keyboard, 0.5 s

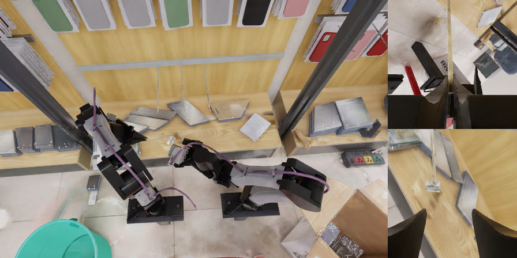R -66 860 389, -70 29 65, 41 -58 70, 59. L -219 815 406, 49 81 33, 43 -55 71, 5. Camera 1282, -2 88 48, 100 2 0

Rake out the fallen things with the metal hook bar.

R> a2 r2 e1 L> d52 f12 s1 k10 l8 x5
